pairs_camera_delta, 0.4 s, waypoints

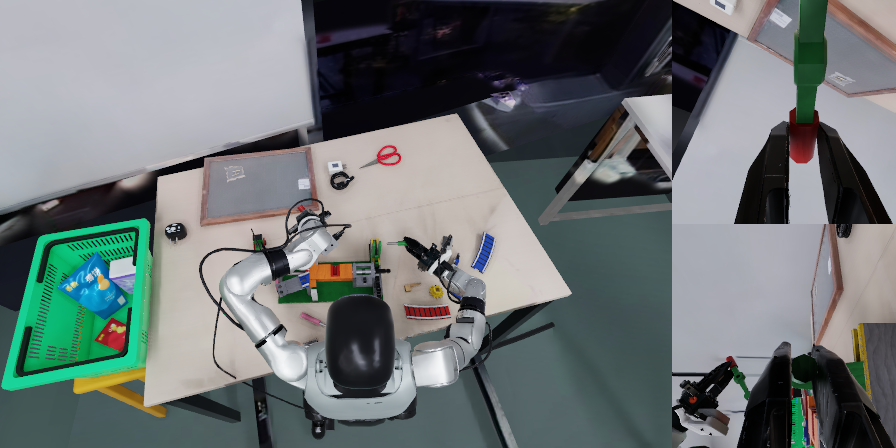R 200 50 1110, -71 -59 37, 2 51 86, 13. L -78 -25 1017, -20 -33 92, -77 63 6, 15. Camera 1095, -2 -51 -86

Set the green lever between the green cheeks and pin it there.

R: position x=-1 y=+0 z=-1 rotation rx=+0.2 ry=+0.2 rz=-0.2 grip=-13 | L: position x=+109 y=-3 z=+17 rotation rx=+10.9 ry=-7.5 rz=+23.6 grip=-15
